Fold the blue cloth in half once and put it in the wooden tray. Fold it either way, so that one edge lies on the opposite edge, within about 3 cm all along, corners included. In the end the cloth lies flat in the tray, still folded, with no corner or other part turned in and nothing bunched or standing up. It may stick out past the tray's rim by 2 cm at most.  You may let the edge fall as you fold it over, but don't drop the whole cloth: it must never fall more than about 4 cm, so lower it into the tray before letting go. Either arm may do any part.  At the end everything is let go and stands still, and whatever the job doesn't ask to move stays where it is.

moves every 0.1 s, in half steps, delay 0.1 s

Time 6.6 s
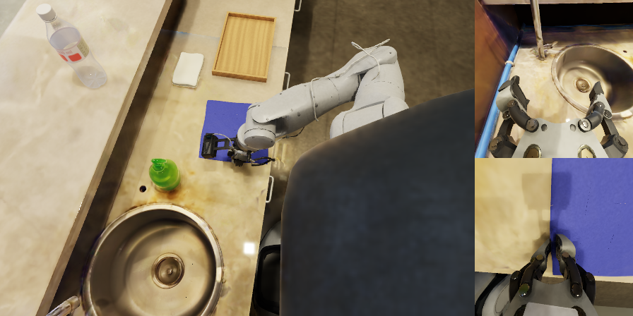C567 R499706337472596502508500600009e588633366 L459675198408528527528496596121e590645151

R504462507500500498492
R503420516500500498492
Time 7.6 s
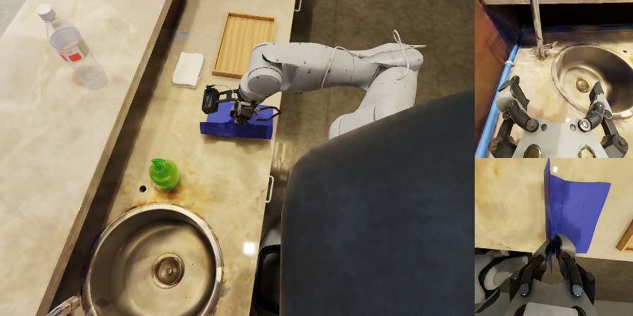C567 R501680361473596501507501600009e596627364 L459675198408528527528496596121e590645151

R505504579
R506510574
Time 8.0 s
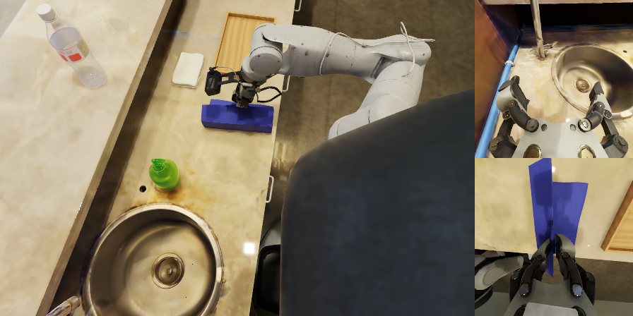C567 R503681376473596502507500600008e597623365 L459675198408528527528496596121e590645151

R501530561e495468513
R506542554
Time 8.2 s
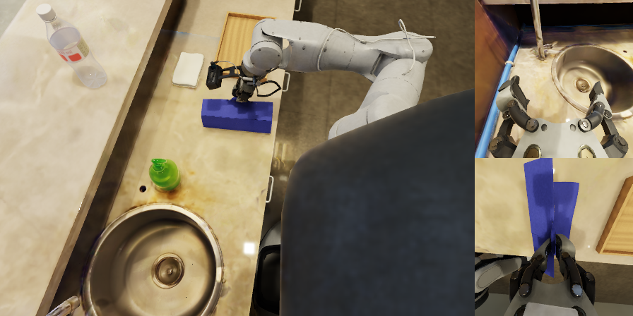C567 R503684383472596502508500600008e597621366 L459675198408528527528496596121e590645151

R502546545
R502544538
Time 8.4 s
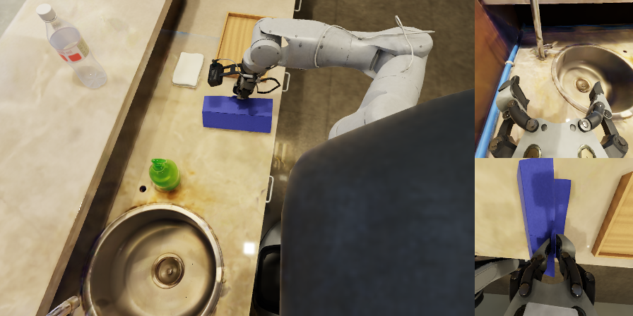C567 R503689388473596502508500600008e596619367 L459675198408528527528496596121e590645151

R499526525
R499524513
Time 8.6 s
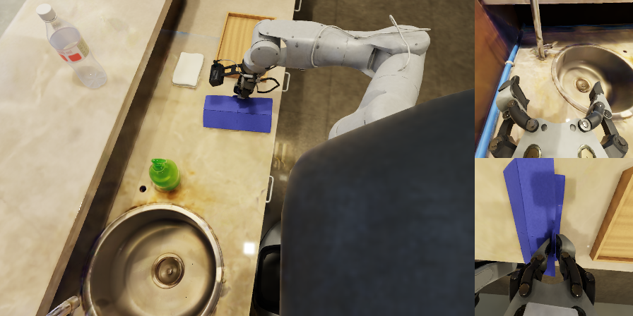C567 R504693391473596502508500600008e595619367 L459675198408528527528496596121e590645151

R495526507
R497526507
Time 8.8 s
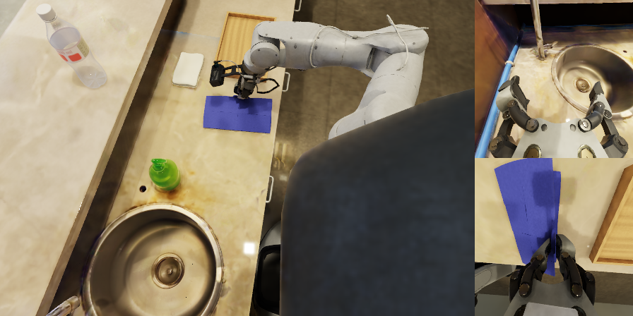C567 R504695392473596502508500600008e594619368 L459675198408528527528496596121e590645151

R497520505
R497516505
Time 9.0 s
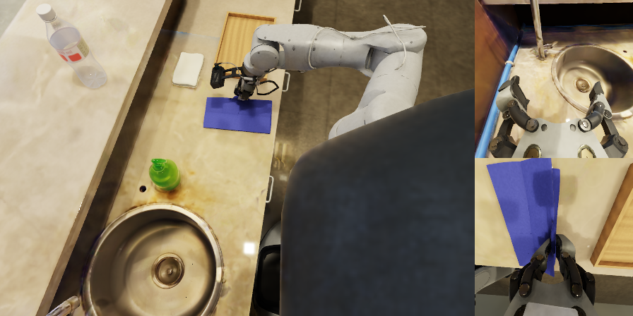C567 R504698393473596502508500600008e594619368 L459675198408528527528496596121e590645151

R497512503
R495510503
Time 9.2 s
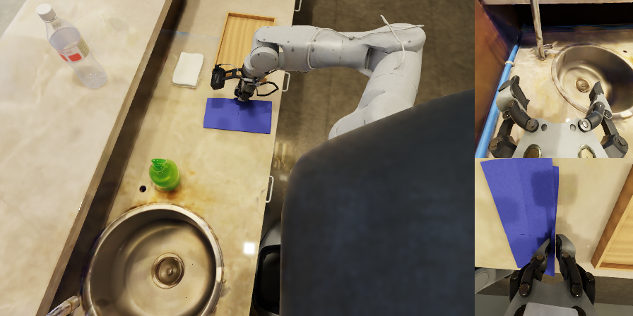C567 R504700393473596502508500600008e593619368 L459675198408528527528496596121e590645151

R495508503
R495506503
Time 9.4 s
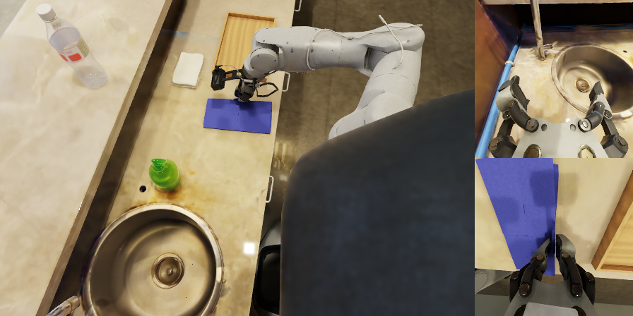C567 R504701393474596502508500600008e593619368 L459675198408528527528496596121e590645151

R495506503
R495506503
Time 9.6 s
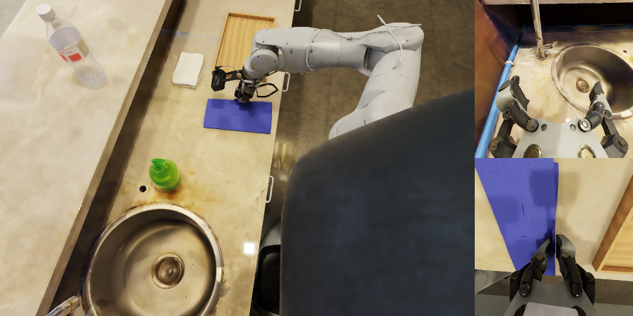C567 R504702393474596502508500600008e593619369 L459675198408528527528496596121e590645151

R495502503
R495498503
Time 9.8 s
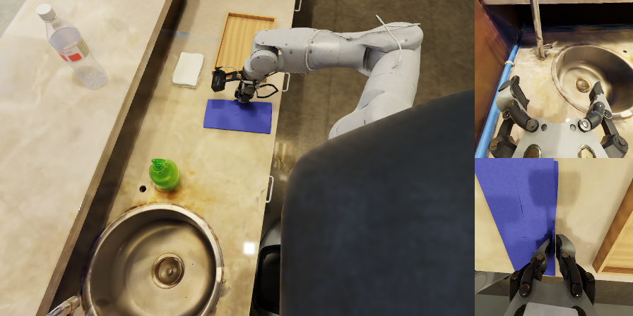C567 R504703394474596502508500600008e592619369 L459675198408528527528496596121e590645151

R494496501
R492496502
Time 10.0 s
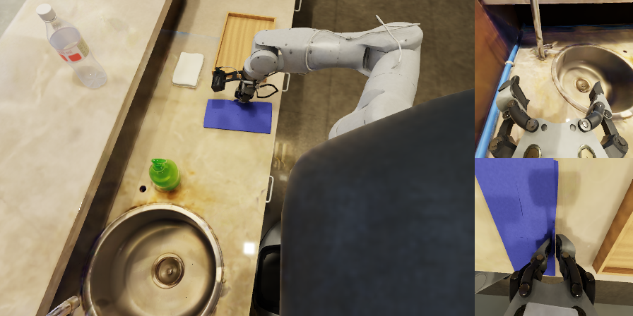C567 R504703394474596502508500600008e592619369 L459675198408528527528496596121e590645151

R494496501
R496498501
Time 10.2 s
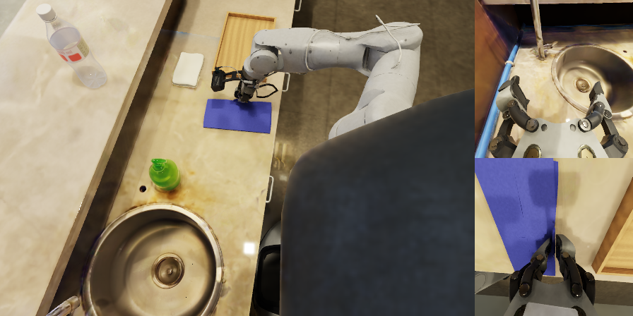C567 R504703394473596502508500600008e592619369 L459675198408528527528496596121e590645151

hold
hold
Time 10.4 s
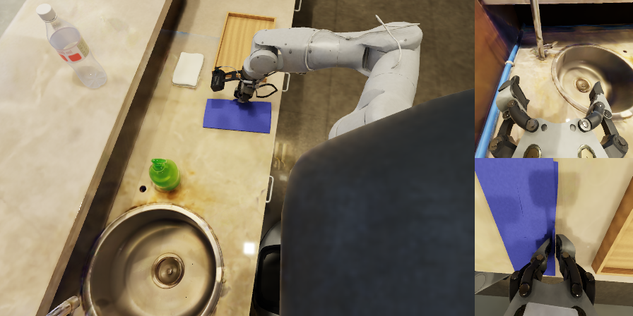C567 R504703394473596502508500600008e592619369 L459675198408528527528496596121e590645151

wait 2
R500500500500500510522
R498500500502502518522
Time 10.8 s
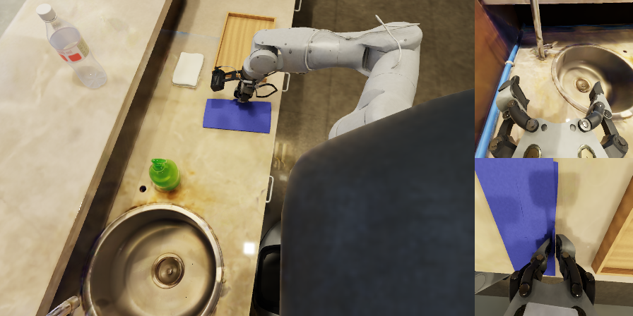C567 R503702394472596502508500600010e593619368 L459675198408528527528496596121e590645151

R504508499501504512518
R505512497
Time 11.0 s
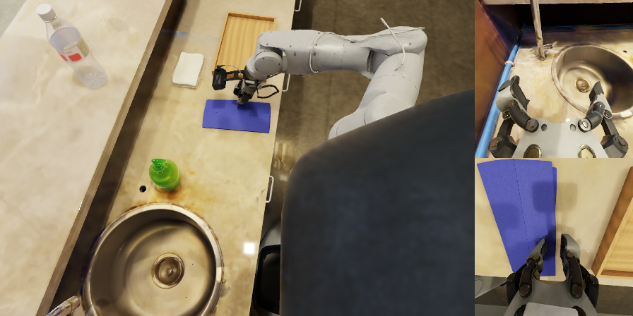C567 R503702394466594503508500600028e595620367 L459675198408528527528496596121e590645151

R505512497
R504510499
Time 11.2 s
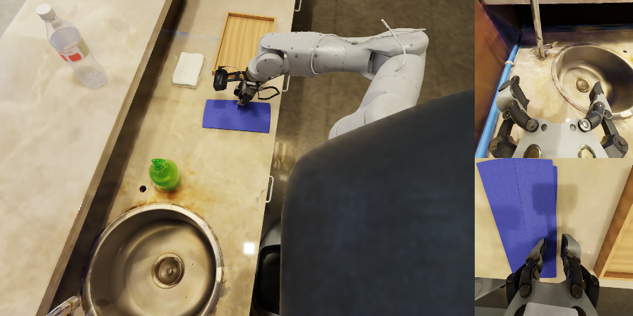C567 R503703394465594503509500600029e596620366 L459675198408528527528496596121e590645151

R502510502
R502512502
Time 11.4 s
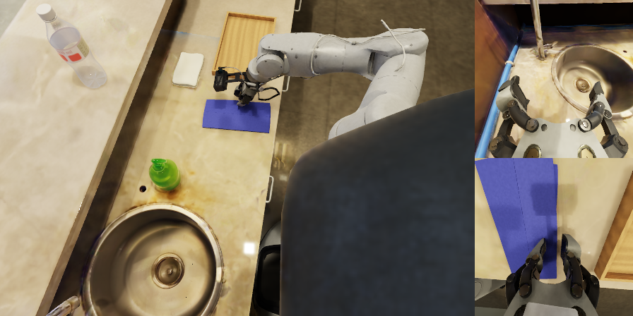C567 R503704394465594503509500600029e596620366 L459675198408528527528496596121e590645151

R502514502
R500500500
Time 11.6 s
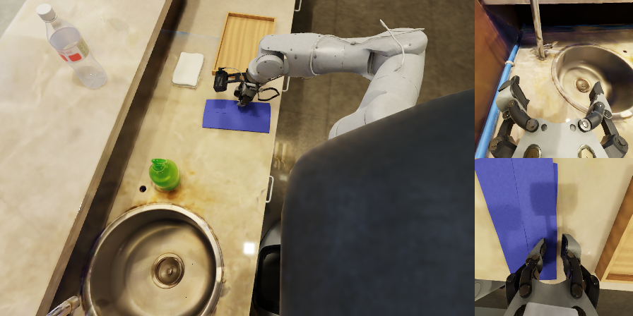C567 R503705394465594503509500600030e595620367 L459675198408528527528496596121e590645151

R500500500
R502500500
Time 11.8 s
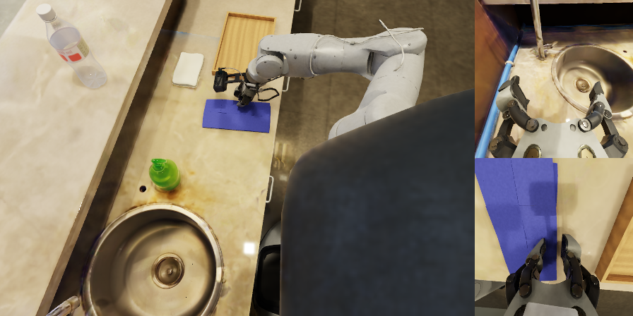C567 R503705394465594503509500600030e595620367 L459675198408528527528496596121e590645151

R504500499
R504498499
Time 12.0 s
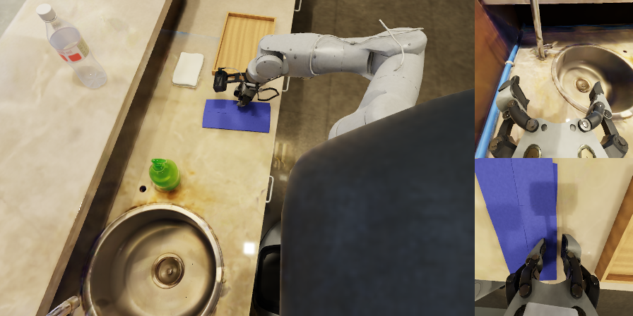C567 R503705394465594503509500600030e595620367 L459675198408528527528496596121e590645151

R504498499
hold
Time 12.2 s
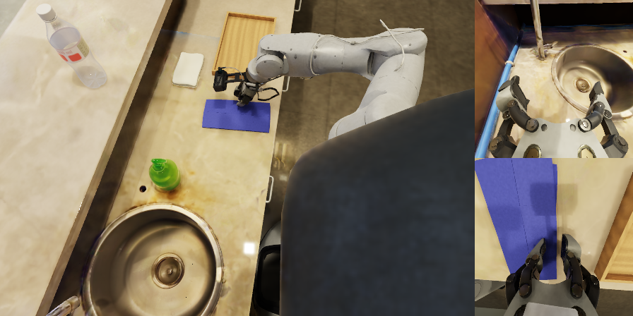C567 R503704394465593503509500600030e595620367 L459675198408528527528496596121e590645151

R504502499
R504504499500500498470
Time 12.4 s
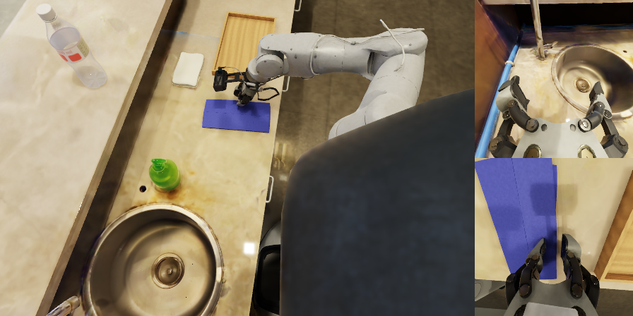C567 R503704394465593503509500600030e595620367 L459675198408528527528496596121e590645151

R504506499499500496470
R504506499499500496482
